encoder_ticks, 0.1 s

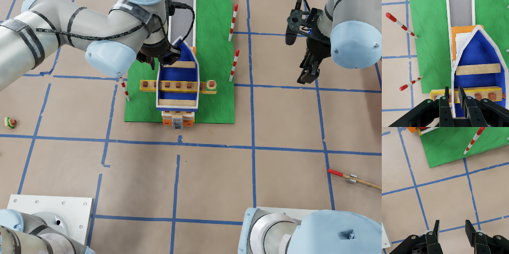R joints 78 -98 109 -101 -91 -87, 444 -331 252, 0 0 -100, 97 -26 0, 48. L joints -113 -94 -103 -65 94 -20, 461 63 230, 15 2 -99, -5 -100 -2, 21. Camera -4 -44 900, 39 1 -92, 5 -100 1
2940,929,3291,894,1015,1056,48,767,978,874,1309,3117,1820,21

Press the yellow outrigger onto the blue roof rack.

2940,929,3291,894,1015,1056,48,766,984,881,1298,3117,1820,22
